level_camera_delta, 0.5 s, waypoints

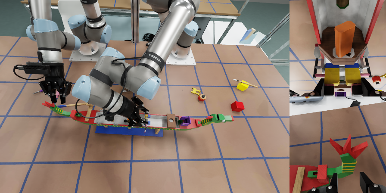R -361 516 257, 1 71 -70, -100 7 5, 37. L 42 548 203, 70 71 -3, 4 1 100, 57. Camera 706, 6 86 50, 100 -6 0

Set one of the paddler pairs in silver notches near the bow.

R500500500499500500499 L500501500499499499514
